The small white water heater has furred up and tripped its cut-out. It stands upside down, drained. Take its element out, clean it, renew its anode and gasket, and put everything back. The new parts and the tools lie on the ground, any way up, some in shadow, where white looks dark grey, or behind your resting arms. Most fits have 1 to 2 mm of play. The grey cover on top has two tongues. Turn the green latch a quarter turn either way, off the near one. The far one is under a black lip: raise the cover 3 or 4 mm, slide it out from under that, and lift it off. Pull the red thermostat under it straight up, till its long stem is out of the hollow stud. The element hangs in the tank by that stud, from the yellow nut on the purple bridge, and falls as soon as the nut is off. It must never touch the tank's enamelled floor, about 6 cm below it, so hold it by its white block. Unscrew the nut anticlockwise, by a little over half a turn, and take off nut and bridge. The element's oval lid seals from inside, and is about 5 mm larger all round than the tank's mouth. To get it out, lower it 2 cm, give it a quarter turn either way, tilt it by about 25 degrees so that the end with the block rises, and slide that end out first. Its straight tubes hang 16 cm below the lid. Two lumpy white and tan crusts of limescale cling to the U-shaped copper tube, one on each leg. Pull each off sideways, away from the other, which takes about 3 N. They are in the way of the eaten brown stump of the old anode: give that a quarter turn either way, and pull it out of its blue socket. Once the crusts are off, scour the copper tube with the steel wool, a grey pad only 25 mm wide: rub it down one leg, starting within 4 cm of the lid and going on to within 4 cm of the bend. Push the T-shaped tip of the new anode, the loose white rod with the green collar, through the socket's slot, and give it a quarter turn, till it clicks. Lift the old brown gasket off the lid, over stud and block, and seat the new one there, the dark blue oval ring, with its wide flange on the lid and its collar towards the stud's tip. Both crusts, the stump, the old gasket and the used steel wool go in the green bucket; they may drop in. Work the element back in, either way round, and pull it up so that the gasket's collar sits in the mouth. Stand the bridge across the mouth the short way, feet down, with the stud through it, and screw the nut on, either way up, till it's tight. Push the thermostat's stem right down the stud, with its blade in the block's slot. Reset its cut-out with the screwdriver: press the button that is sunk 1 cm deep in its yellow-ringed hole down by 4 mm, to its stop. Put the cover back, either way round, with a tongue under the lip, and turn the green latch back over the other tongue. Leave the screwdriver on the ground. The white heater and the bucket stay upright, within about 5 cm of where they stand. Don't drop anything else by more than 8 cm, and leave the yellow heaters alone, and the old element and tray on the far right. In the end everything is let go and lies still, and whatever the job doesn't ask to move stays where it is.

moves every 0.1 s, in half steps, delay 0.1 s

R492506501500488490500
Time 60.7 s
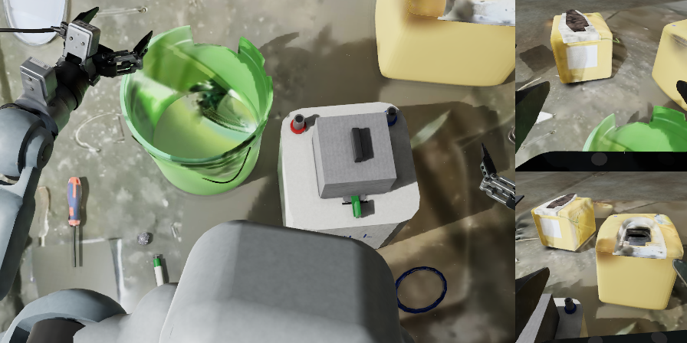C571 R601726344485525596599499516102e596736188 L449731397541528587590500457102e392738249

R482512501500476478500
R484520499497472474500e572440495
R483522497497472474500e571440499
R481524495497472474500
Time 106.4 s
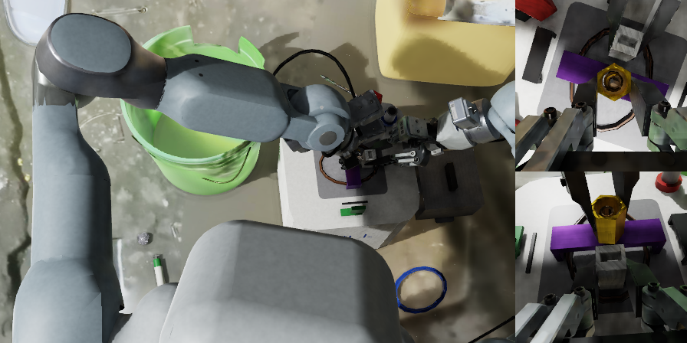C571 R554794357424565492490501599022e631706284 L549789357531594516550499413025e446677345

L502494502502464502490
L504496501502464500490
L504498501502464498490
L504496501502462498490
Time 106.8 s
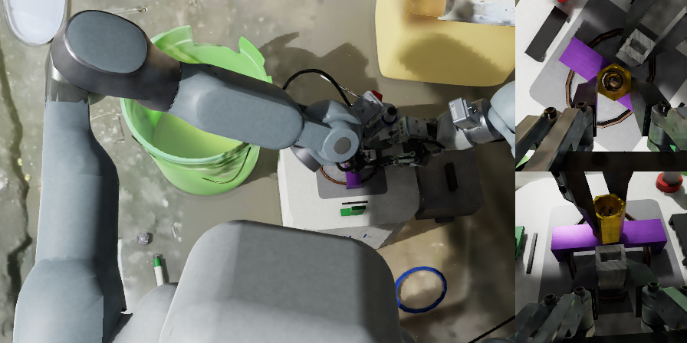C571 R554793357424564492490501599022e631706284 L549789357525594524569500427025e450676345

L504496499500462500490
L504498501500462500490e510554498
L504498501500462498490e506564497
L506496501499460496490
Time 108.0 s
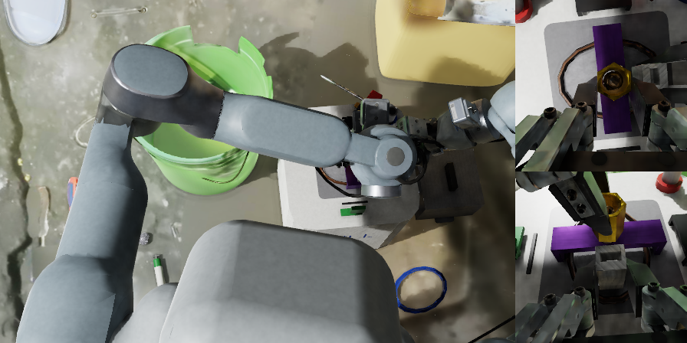C571 R554793357424564492490501599022e631706284 L548788357497593536600500507025e463695343

L505498503500492498513
L502498502500498498511
hold
hold
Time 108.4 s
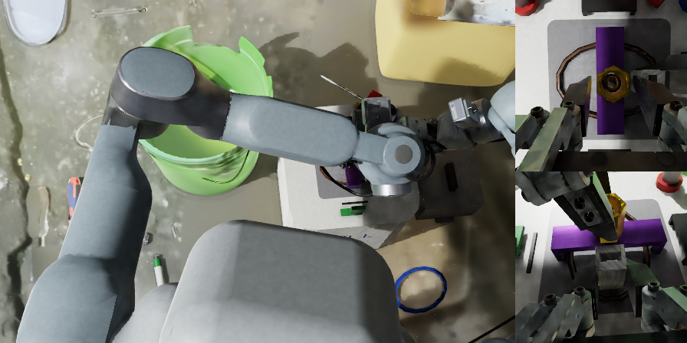C571 R554793357424564492490501599022e631706284 L549788358497593536599500510036e464695343

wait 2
L502482498
L500464500
L502470502
L501486504
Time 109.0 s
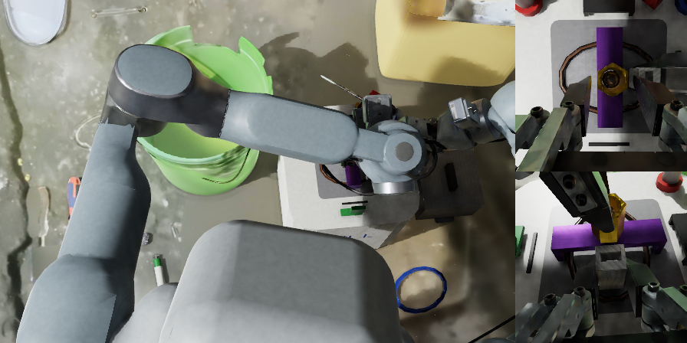C571 R554793357424564492490501599022e631706284 L549784358497594535599499511036e464694343

hold
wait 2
L500500500500516502500
L500500502500532502500
L498500502502540500500
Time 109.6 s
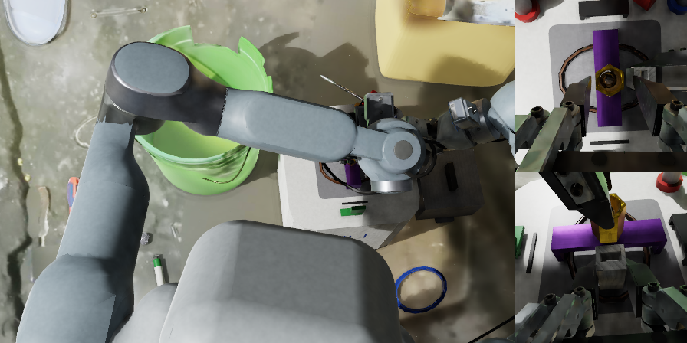C571 R554793357424564492490501599022e631706284 L549784357501594535600500499036e462693343

L498498502502540500500
L498500498500538502500
L500500500500538502500
L498500502500538500500
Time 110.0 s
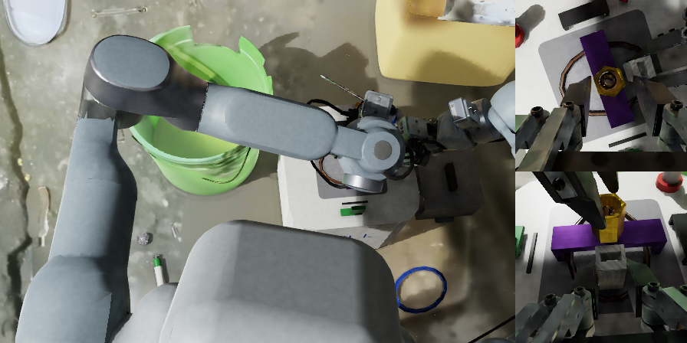C571 R554793357424564492490501599022e631706284 L550784357510594534596500471036e455690344

L496498503500538500500
L496498503500538500500
L498500500502538500500
L496500501502538502500e469500498
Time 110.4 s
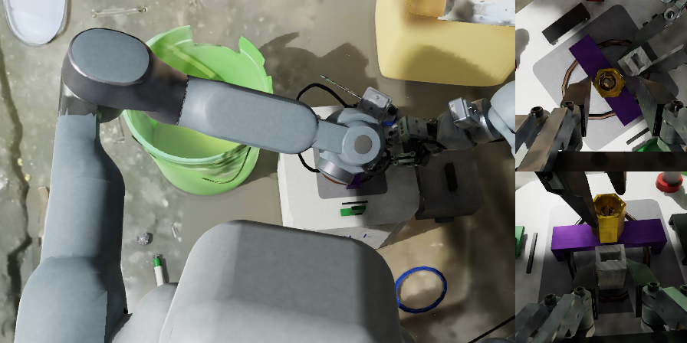C571 R554793357424564492490501599022e631706284 L550783357520593529584499446036e449687344

L498502498500540502500e471498497
L502502498498538500500
L498502500500538500500
L497500505500536500500
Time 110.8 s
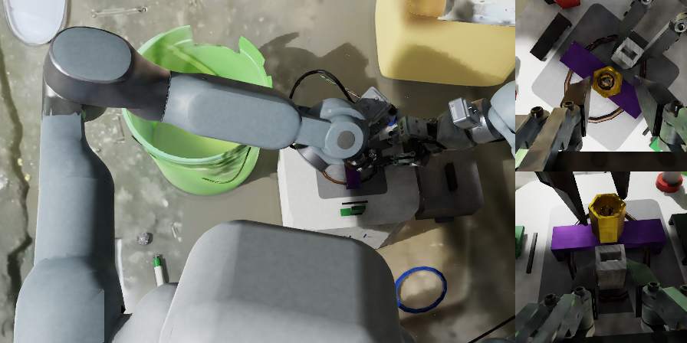C571 R554793357424564492490501599022e631706284 L550784356528593522564499424036e444684344

L495500505500536502500e496450503
L497500507500536502500e503440504
L492500512503538504500
L493502507502538502500
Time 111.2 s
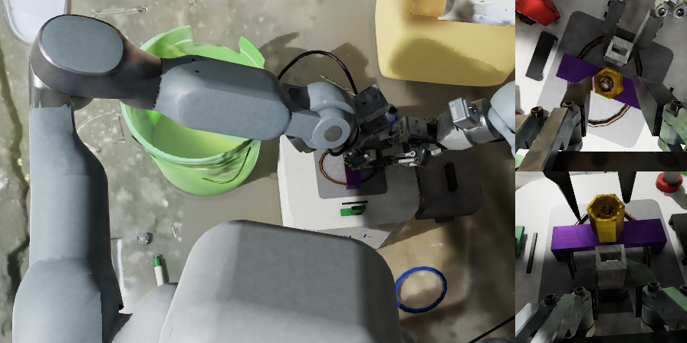C571 R554793357424564492490501599022e631706284 L550783356532594514541499409036e443676344

L495502505500536500500e514446499
L493502507500536502500e520442498
L494500509503538504500
L496500509502538502500
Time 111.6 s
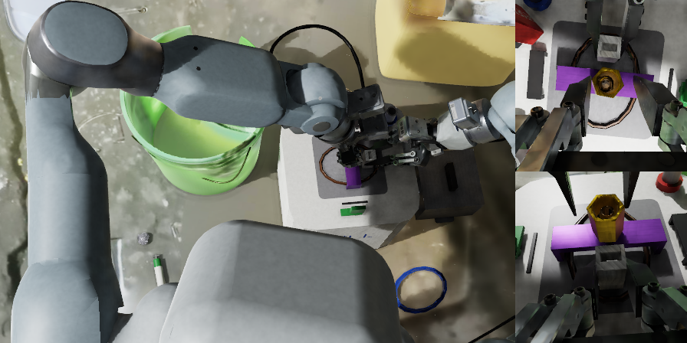C571 R554793357424564492490501599022e631706284 L550784355535594504514499401036e446668344

L498500509502536502500
L498504509502536502500e542450494
L497506507500538500500e546454493
L490512512503538504500
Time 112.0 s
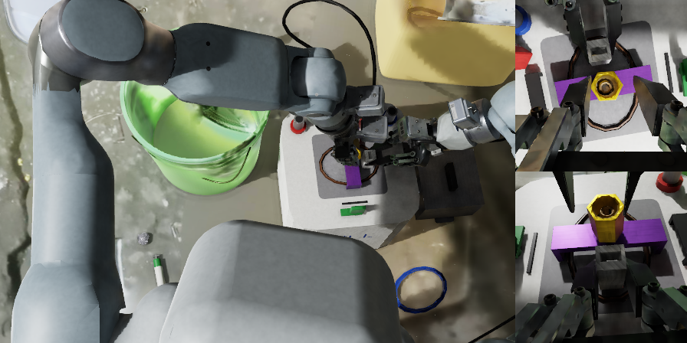C571 R554793357424564492490501599022e631706284 L550784354535593493485499401036e452662344

L492520514503536504500
L499520506502538502500
L498522509500538500500e513530506
L495516507500520500463e499530506
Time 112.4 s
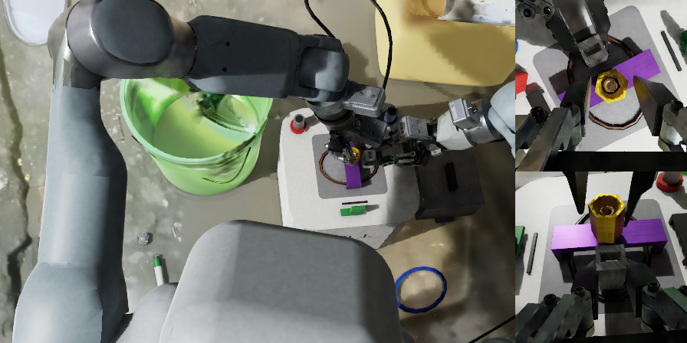C571 R554793357424564492490501599022e631706284 L549787356531594485458500409036e457660343

L503508504500502500463
L504500499500500500475
L504500499500500500475
L504500499500500500475
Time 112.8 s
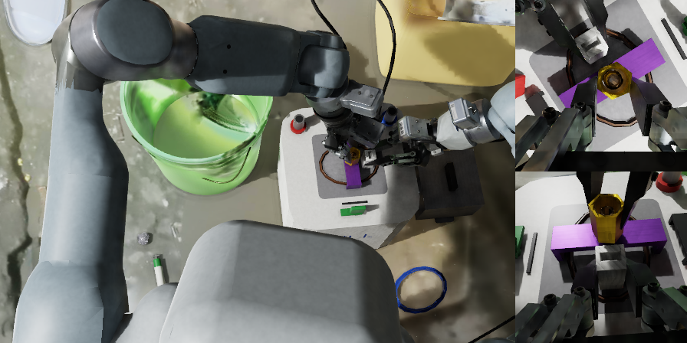C571 R554793357424564492490501599022e631706284 L549788356531594485457499410026e456663344

L504500499500484500490
L502498500500468500490
L502498498500464498490
L504498497500464498490e464524503
L504500497500462498490e472522501
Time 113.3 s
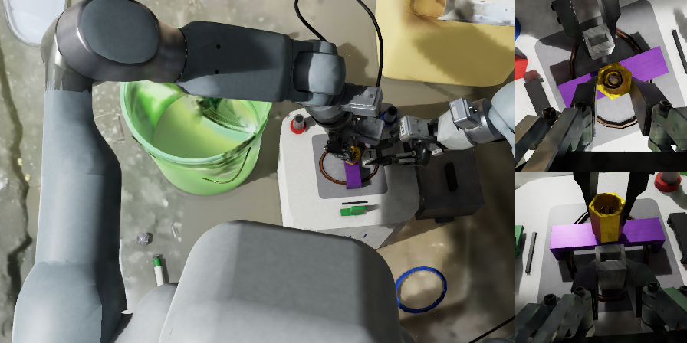C571 R555793357424564492490501600022e631706284 L549788357533594493482499402026e452665344

L504500497500462498490
L502498498500464500490
L504498497500464500490
L504500499500464500490e502496500
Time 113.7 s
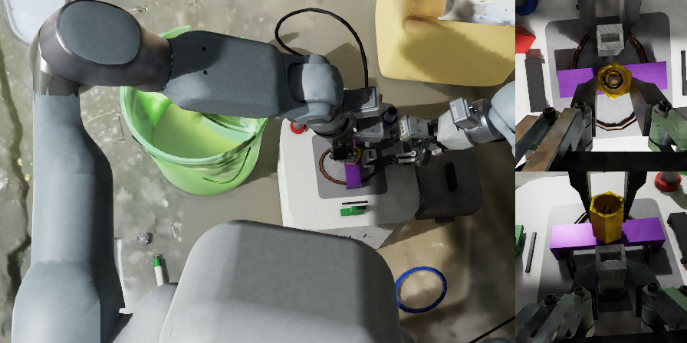C571 R555793357424564492490501600022e631706284 L549788357534594503510499400026e448668344

L504500499502464500490e512486500
L500498502504464501490
L500498502502464500490
L502498502500464498490e512494500
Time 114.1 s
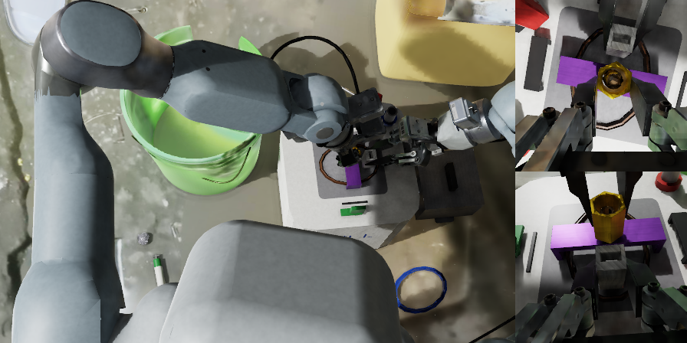C571 R555793357424564492490501600022e631706284 L549788357532594511534500406026e448669344

L502498502500462498490e518492501
L501498504502464502490
L502498502502464502490
L503500504502462500490
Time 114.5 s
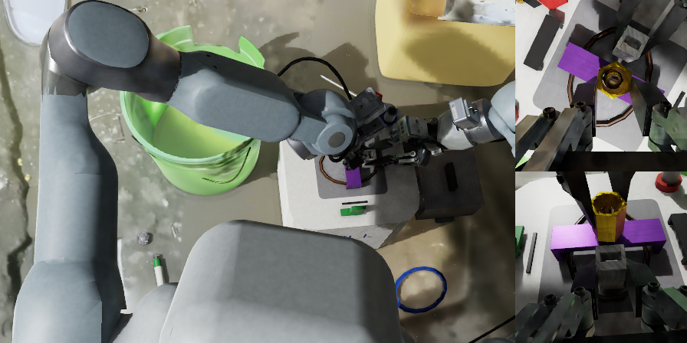C571 R554793357424564492490501600022e631706284 L549788357527594520561499421026e451670345

L503500504502462500490
L503500504502462500490e502546502
L503500504502462500490e500558502
L502500502500462498490
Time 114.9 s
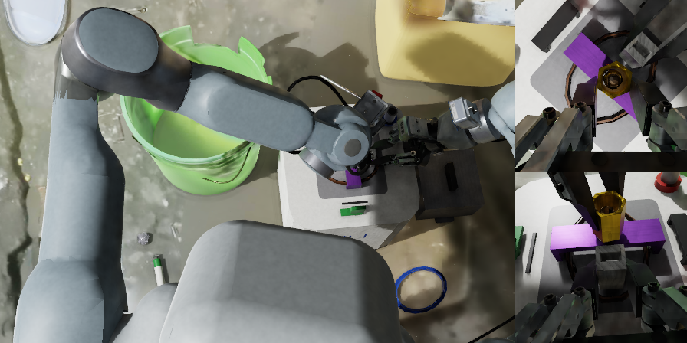C571 R554793357424564492490500600022e631706284 L549788357520594528581500441026e454676345

L503500504500462498490
L503500504502462500490e512558498
L503500504502460500490e509566496
L503502504500460498490
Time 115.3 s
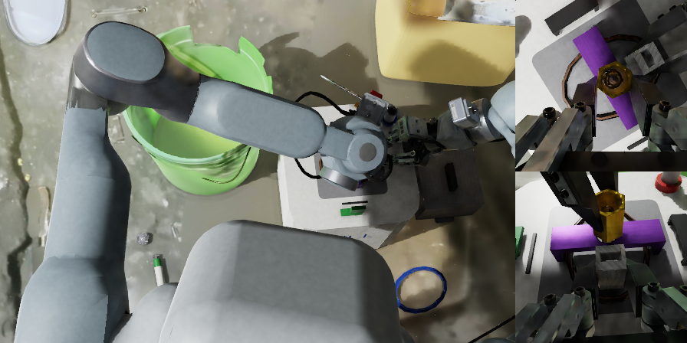C571 R554793357424564492490501599022e631706284 L548788357512594533594500465026e456684345

L501500504500460500490
L501494504500476500490
L503488506500494500490e500516498
L501478506e492510500
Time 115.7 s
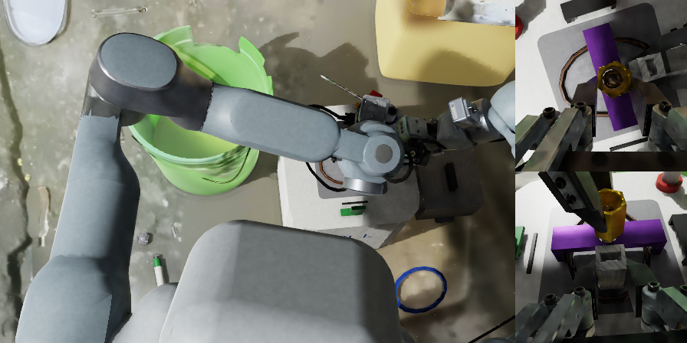C571 R554793357424564492490501599022e631706284 L548787357506594534598500481026e458689344

L503470506
L503462506
L503458506
L502474502
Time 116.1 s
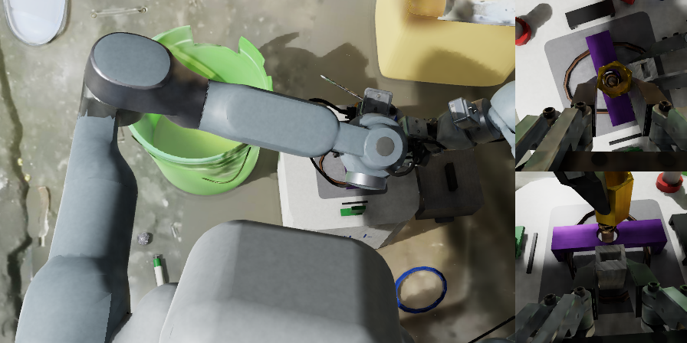C571 R554793357424564492490501599022e631706284 L549780358506594534598500482026e457689344

L502490500
hold
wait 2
L491500494500516500490
L483500483500532500490
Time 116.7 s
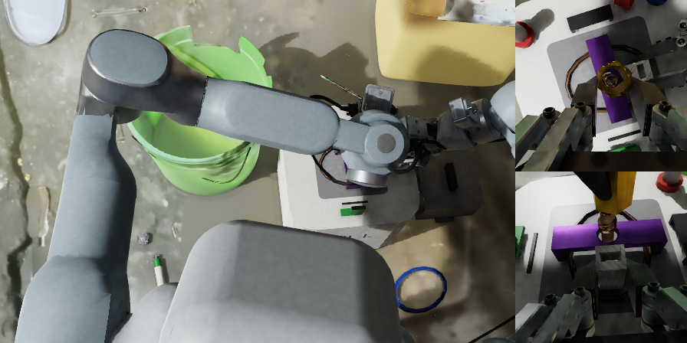C571 R554793357424564492490501599022e631706284 L549779357508594534598500479026e456687345

L476502478502538500490
L477502476500538500490
L477504474500538502490
L477502478500540502490
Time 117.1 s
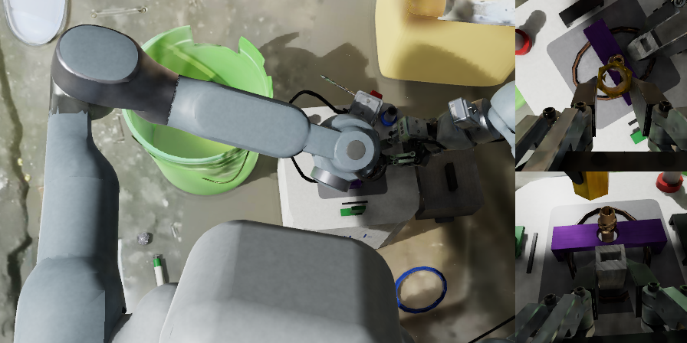C571 R554793357424564492490501599022e631706284 L544779353517594531588500452026e445684344

L477502474500540500490
L476502478500538500490e448494492
L475504474500538500490e453492490
L477504474500538500490
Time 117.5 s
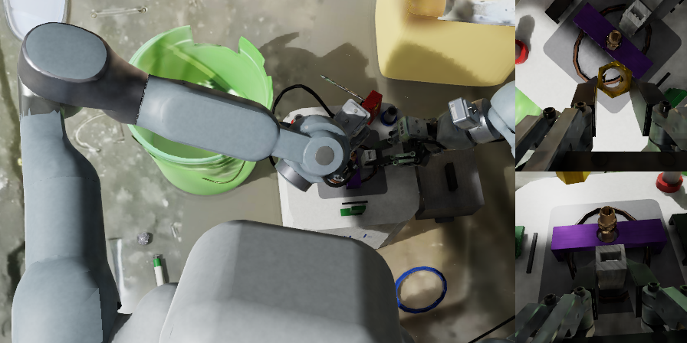C571 R554793357424564492490501599022e631706284 L540779348525594525571499429026e436682343

L475504474500538502490
L476502478500538502490
L476504478500538500490e474452493
L475504476500538500490e480442494
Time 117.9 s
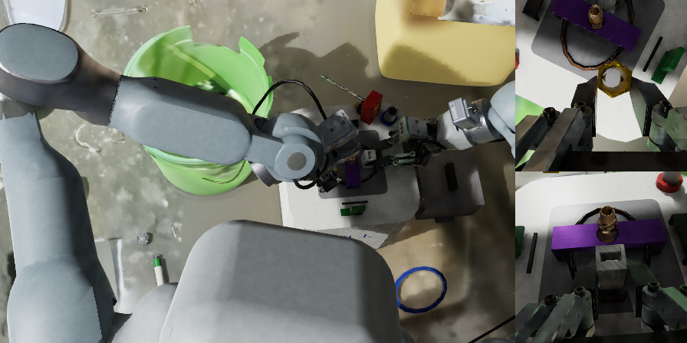C571 R554793357424564492490501599022e631706284 L536780343532593516548499412026e429678341

L470502481501538504490
L472504479500538502490
L476508482500538500490
L478512482498538502490e503450495
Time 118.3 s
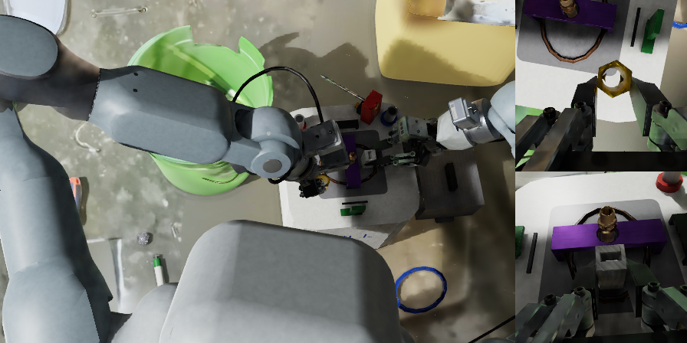C571 R554793357424564492490501599022e631706284 L532780339535593507521500402026e425670340

L479534486500526502490e523456504
L479554496502516502490
L482564491499508504490
L493558495e535504512
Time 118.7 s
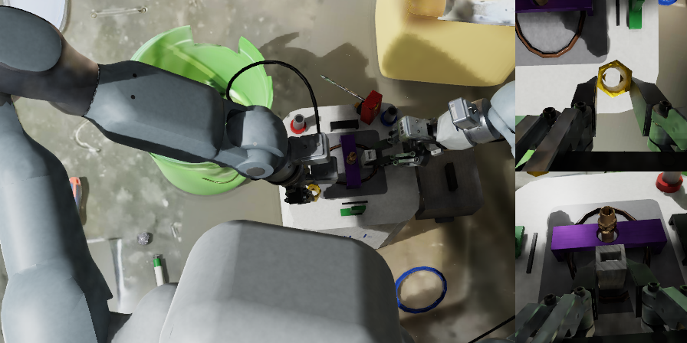C571 R554793357424564492490501599022e631706284 L528788336535594503507500400026e427666340

L500542498e539490511
L493532503
L495516507502498500515
L498508502500500500515e513490502
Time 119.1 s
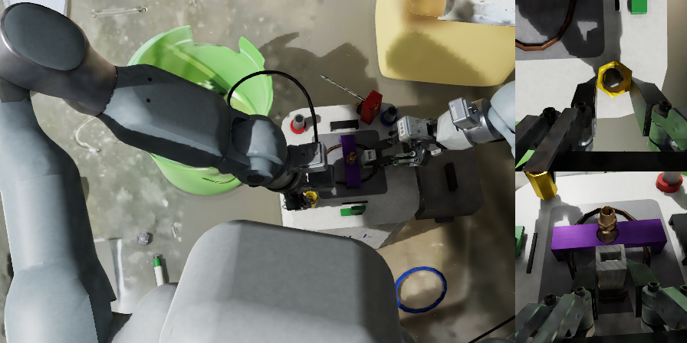C571 R554793357424564492490501599022e631706284 L528794336535594503507500400026e432666341

L499504496498500500513e513488502
L498502500500500502505
hold
hold
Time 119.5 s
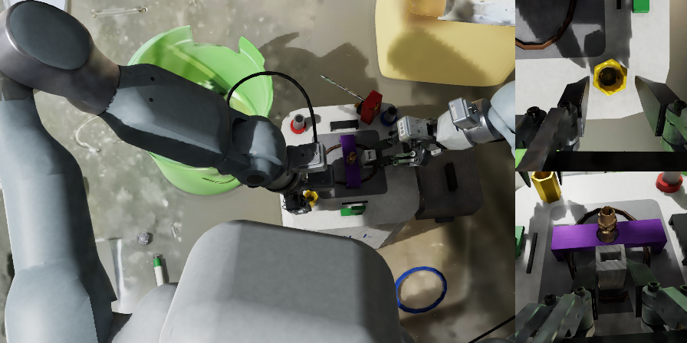C571 R554793357424564492490501599022e631706284 L528795336535594502508500400040e433665341

hold
L500482500
L500460500
L504452501
L504458501e517438491
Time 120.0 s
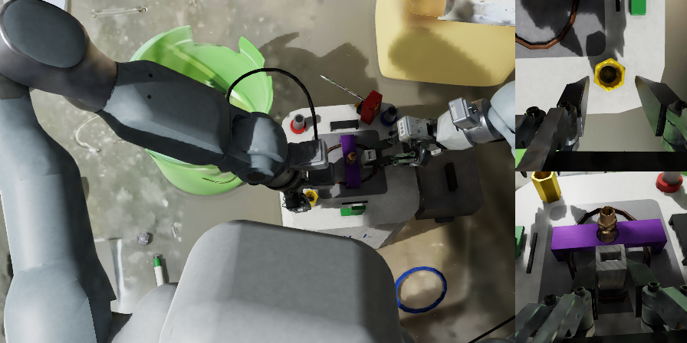C571 R554793357424564492490501599022e631706284 L528789336534594503508500400040e433661341

L502478500e521450494
L496492503
L495502497
hold
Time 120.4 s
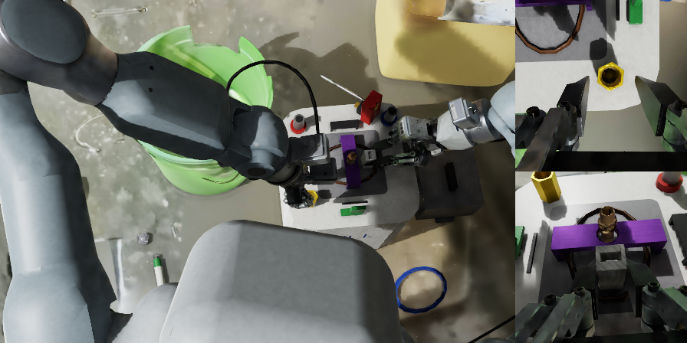C571 R554793357424564492490501599022e631706284 L528786336534594503508500400040e435655340

hold
hold
L510484500502516498500
L519470503505532495500
L519466513507536497500
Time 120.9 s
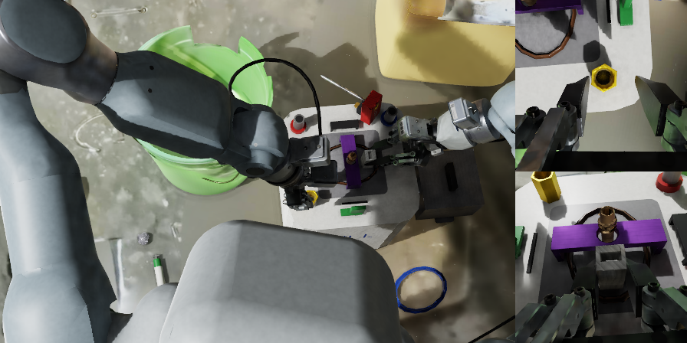C571 R554793357424564492490501599022e631706284 L530783335536593499496501400040e436652339

L514472510508536500500e537446489
L512478512509536502500e545452491
L509484515509536504500
L510492521509534506500
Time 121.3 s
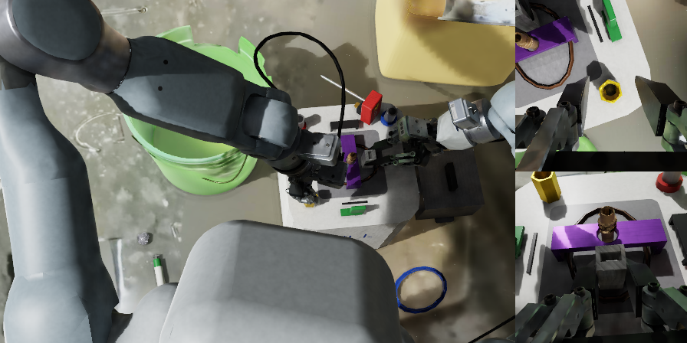C571 R554793357424564492490501599022e631706284 L532779336534594494470505405040e442645338

L514496520509536506500
L517498523509536506500e529504505
L517500525510534508500e522514508
L522500518509534506500
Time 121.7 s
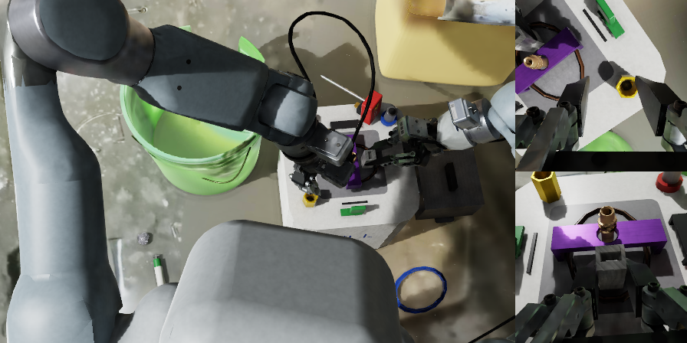C571 R554793357424564492490501599022e631706284 L534779340527596492445509417040e449642338

L521500512509536504500
L515500513509536504500e520514506
L510498519509534506500e510520508
L518498511507534505500
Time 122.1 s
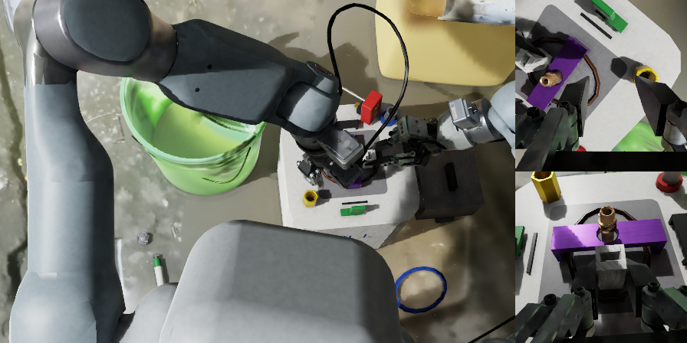C571 R554793357424564492490501599022e631706284 L537779342521598492425511435040e455644338

L520498510509536504500
L521500514509536506500e522524508
L522500520510534508500e515534513
L535504514507532507500
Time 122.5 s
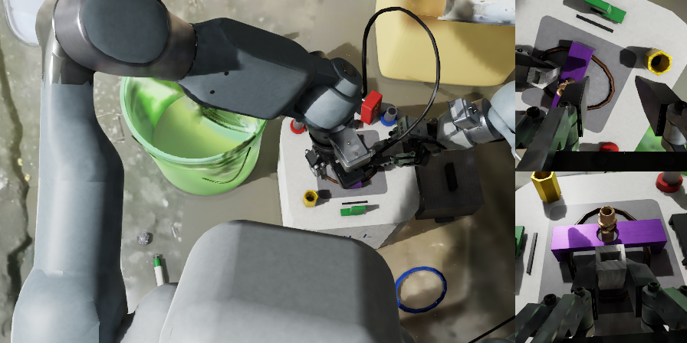C571 R554793357424564492490501599022e631706284 L540779345513599494410510457040e461646339

L537506511510534510500
L535508512511534514500e550534505
L533508514511532516500e537556511
L536526505506522511500
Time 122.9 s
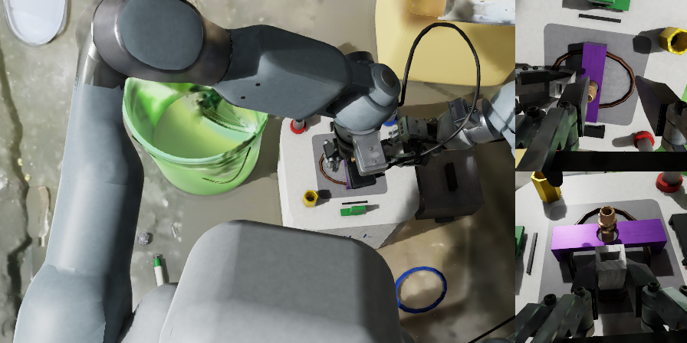C571 R554793357424564492490501599022e631706284 L545780348502600500402502481040e468654340

L531542502505518507500
L516534499501508504500e495586517
L511530492e488570512
L508530499
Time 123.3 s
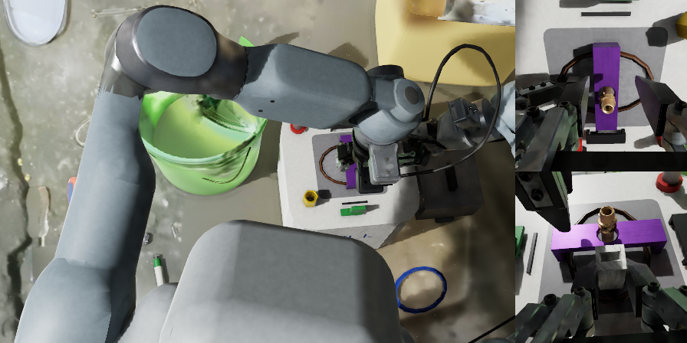C571 R554793357424564492490501599022e631706284 L549786349498600503401498489040e471668343

L502534500
L500528502e489548504
L500518500e485548505
L503516493
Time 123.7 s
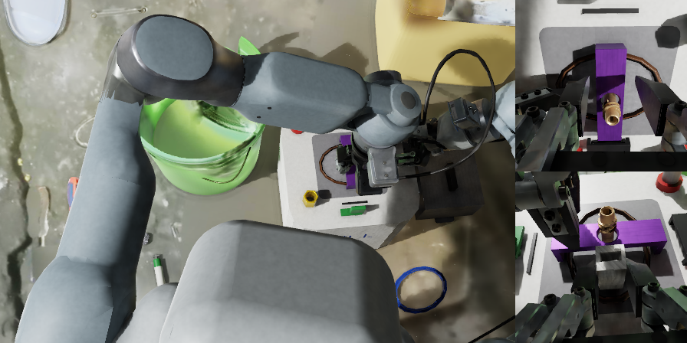C571 R554793357424564492490501599022e631706284 L548791349498600502401498489040e469675344

L504512499
L500516502
L500518502e490538500
L498520502e490542500
